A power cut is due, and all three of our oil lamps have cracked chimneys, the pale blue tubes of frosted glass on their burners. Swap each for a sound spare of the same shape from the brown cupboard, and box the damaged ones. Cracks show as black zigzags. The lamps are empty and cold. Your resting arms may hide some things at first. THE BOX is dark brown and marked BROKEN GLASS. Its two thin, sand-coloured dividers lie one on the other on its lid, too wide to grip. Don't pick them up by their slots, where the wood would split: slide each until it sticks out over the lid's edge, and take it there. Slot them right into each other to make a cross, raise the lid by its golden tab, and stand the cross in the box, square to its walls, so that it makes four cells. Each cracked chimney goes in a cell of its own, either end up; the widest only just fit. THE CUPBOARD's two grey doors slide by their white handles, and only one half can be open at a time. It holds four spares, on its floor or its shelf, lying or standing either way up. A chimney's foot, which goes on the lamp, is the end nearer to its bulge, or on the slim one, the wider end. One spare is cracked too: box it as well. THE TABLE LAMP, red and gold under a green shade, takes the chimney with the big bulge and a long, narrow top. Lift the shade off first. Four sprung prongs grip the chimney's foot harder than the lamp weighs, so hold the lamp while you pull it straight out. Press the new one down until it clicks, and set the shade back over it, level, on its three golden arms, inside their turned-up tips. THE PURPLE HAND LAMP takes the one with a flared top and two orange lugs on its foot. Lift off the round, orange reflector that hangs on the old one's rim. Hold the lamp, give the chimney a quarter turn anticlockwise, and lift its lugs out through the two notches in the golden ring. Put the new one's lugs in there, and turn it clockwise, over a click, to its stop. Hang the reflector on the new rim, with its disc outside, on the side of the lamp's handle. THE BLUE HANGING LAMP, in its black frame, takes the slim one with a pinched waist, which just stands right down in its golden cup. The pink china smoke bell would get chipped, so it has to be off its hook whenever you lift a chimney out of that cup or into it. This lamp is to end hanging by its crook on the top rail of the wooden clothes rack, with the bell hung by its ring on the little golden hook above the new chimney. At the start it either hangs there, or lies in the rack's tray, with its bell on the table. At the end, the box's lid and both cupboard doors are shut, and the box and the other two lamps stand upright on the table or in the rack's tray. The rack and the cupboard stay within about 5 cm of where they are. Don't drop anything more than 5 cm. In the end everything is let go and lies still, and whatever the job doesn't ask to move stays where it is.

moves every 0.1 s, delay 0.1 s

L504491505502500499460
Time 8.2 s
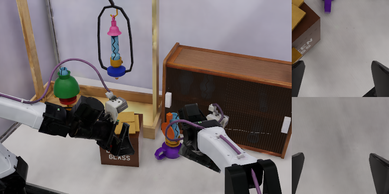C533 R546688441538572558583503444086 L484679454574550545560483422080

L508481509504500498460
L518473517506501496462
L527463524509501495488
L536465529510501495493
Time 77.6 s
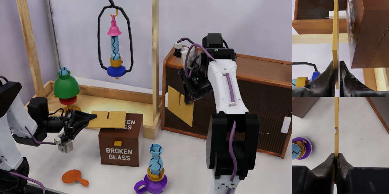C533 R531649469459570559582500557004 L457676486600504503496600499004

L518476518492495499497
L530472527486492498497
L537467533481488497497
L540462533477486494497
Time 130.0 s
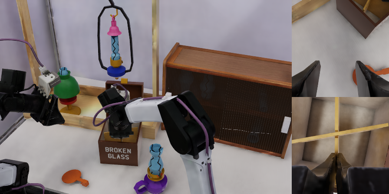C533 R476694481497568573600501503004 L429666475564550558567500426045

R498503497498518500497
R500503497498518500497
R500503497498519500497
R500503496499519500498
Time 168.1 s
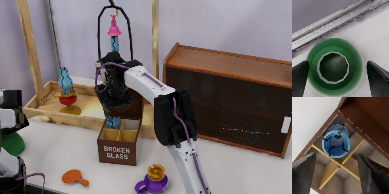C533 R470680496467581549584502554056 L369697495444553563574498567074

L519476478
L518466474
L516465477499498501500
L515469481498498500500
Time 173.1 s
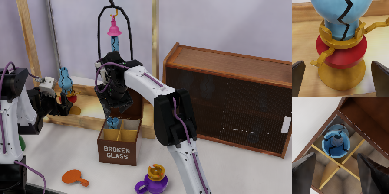C533 R470680496467581549584502554056 L413695543534507594594501466085

L510513518496500500500
L509514517495499500500
L508514516495499500500
L508514514495499500500
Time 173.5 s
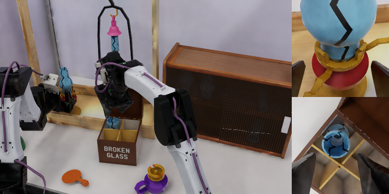C533 R470680496467581549584502554056 L416695549535505593594501465085

L505514509494499500500
L504514503494499500500
L503514499494498500500
L502513498495498500500
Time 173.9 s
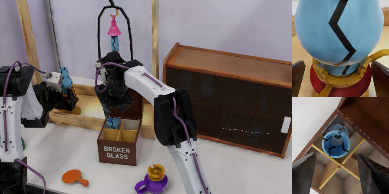C533 R470680496467581549584502554056 L417696552535506593594501465085

L502512498495499500500
L502512498495499500500
L502511498496499500460
L502508499497499500460
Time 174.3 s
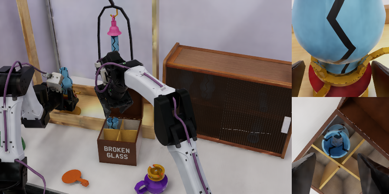C533 R470680496467581549584502554056 L417697552535508593594500465074

L500505499498499500471
L500505499498500500472
L500505499498500500472
L500505499498500500472
L500505499
L500505499
L500505499
L500505499
L500495499
L499485499
L499474499
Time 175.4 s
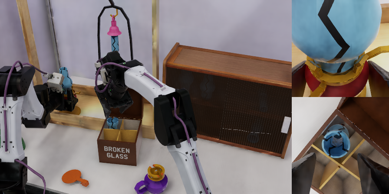C533 R470680496467581549584502554056 L417697552534509593594500465074

L499463498
L500451498
L501440501505500499490
L502430503509502499490
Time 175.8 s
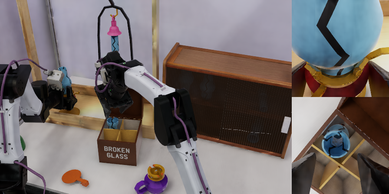C533 R470680496467581549584502554056 L416697549533523592594496467074

L503420504513503499490
L503422506517503498490
L503427507519503498490
L508434497519508498490
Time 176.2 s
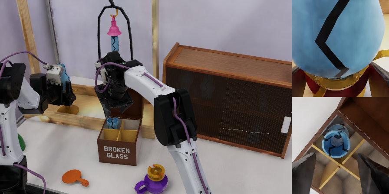C533 R470680496467581549584502554056 L416692548532526591595496468074

L513438486518514498490
L520440472518521497490
L525445461518525497490
L522453466516523497490
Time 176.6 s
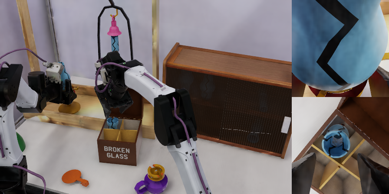C533 R470680496467581549584502554056 L419686542542522588590497457074

L526462462514525496490
L529468458513527496490
L527469462512524496490
L530472455510527496490
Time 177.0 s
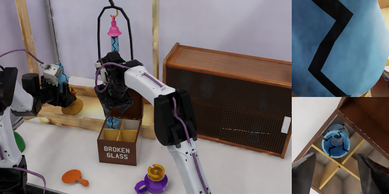C533 R470680496467581549584502554056 L422685535554519582584499445074

L533474451509530495490
L528475456508527495490
L530477450507529495490
L532481446506531495490
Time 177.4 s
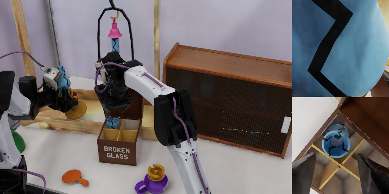C533 R470680496467581549584502554056 L427683526567516573574500432074

L529484450504527495490
R496497500502496503500 L528488449504527496490
R492494501504491505500 L526489450505526497490
R492493500504491506500 L522488457506523498490
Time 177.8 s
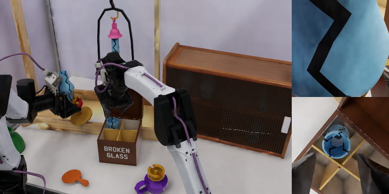C533 R469683495465581547583504556056 L434683514581515557559496419074

R490481502508487509500 L521491457506523498490
R487471504511483513500 L520493459507522498490
R484466505514480516500 L518501462508521498490
R480464506515478517500 L517509464508520498490
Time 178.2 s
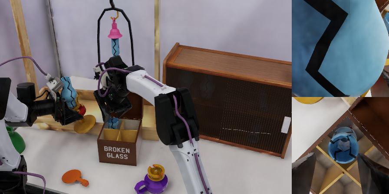C533 R467682495451575545574509566056 L438685505588514545546495411074

R478467505515476517500 L514517472507516498490
R476468504515475517500 L510524479506512498490
R477470502514475517500 L507530483503508498490
R478469501514475517500 L504535486498504499490
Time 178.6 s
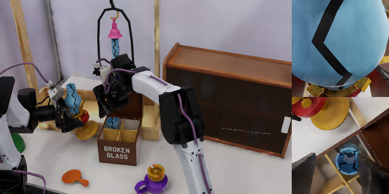C533 R462679496433563539558512581056 L441687501594507533533508406074

R479467500515475518500 L502536489494500500490
R478467499515475518500 L499539492490497500490
R479469497515475518500 L496541494486494501490
R479469497514475517500 L494543495482493501490
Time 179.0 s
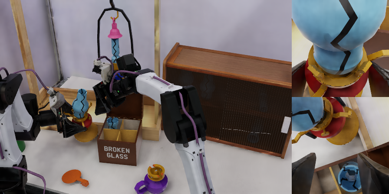C533 R457673497417548530539510591056 L443689499596502526525521406074

R484477497511480513500 L493542496478491501490
R485482497510482511500 L493541498476490501490
R486486499509484510500 L492540498473489502490
R486489501508484510500 L492539499472488502490
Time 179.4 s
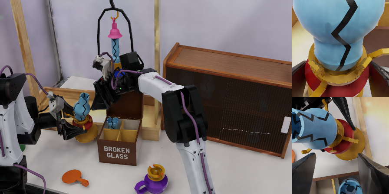C533 R453668496409537520524506597056 L444690498597501524523526406074

R489492503507487509500 L492539499472488502490
R489493504507487508500 L492541499470488501490
R490492503507487508500 L492542499470488501490
R488490503507486509500 L492540499471488501490
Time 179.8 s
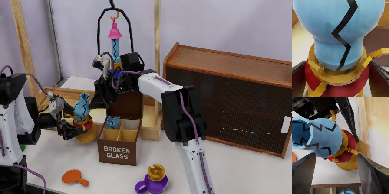C533 R451666496405530512514504599056 L444690498597501524523526406074

R491493502506489507500 L492539499471488501490
R494495502505492505500 L492539499471488501490
R496496502504495504500 L492539500471488501490
R496496502503496503500 L492539500471488501490
